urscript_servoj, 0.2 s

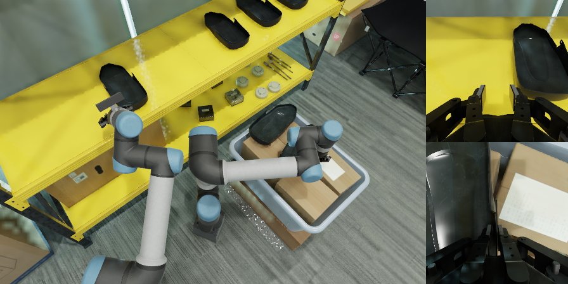R joints -336 -92 85 -87 -85 -53, -388 -594 353, -2 -11 -99, -98 22 0, 8. L joints -256 -76 46 -101 -55 -34, 423 -315 641, 69 -38 -62, -49 -87 0, 35. Camera -183 142 1503, 19 -48 -86, -93 -38 0
servoj([-5.8630, -1.6020, 1.4843, -1.5220, -1.4773, -0.9321]) # right
rq_move(232) # right
servoj([-4.4704, -1.3317, 0.8107, -1.7657, -0.9518, -0.5890]) # left
rq_move(150) # left

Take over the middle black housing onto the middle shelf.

servoj([-5.8640, -1.5985, 1.4568, -1.4976, -1.4771, -0.9326]) # right
rq_move(254) # right
rq_move(149) # left
